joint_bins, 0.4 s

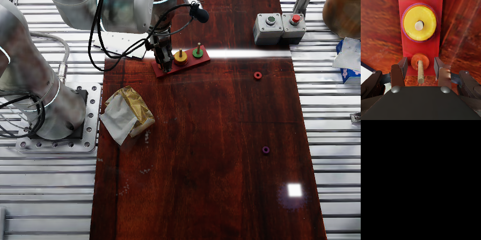R joints -16 -28 38 150 -67 71 64, 300 170 27, 0 0 -100, 36 -93 0, 44. Camera 360 -353 847, -1 38 -93, 100 0 0

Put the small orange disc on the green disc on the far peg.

126 125 127 127 119 127 133 120
